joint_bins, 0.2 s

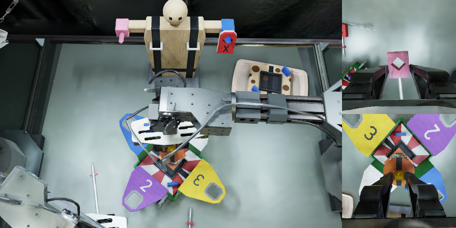R joints -4 30 -27 0 89 81, 25 27 153, 0 -3 -100, -10 99 -3, 19. L joints -29 -1 20 2 70 52, -151 172 144, 3 -2 -100, -13 99 -2, 37. Camera -176 27 808, 40 0 -92, 2 -100 0

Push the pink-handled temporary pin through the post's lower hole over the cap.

128 127 129 128 127 128 0 129 134 122 126 131 134 0
